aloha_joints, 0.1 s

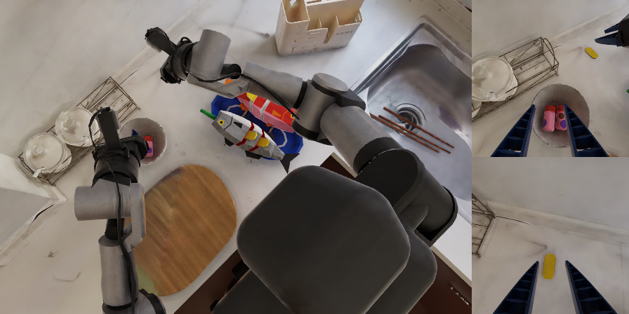R joints -52 -29 26 -69 154 -64 106, 611 -175 259, 60 6 -80, 22 -97 10, 38. L joints -40 26 -23 -105 -149 -75 -103, 514 54 324, 61 -35 -71, -50 -87 0, 39. Camera 141 30 1240, 15 -15 -98, -70 -71 0
[-0.691, 0.456, -0.394, -1.838, -2.605, -1.304, -1.797, 0.39, -0.912, -0.506, 0.446, -1.210, 2.690, -1.115, 1.854, 0.37]

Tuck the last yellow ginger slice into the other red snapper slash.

[-0.691, 0.456, -0.394, -1.838, -2.605, -1.304, -1.797, 0.39, -0.900, -0.469, 0.415, -1.170, 2.719, -1.119, 1.935, 0.37]
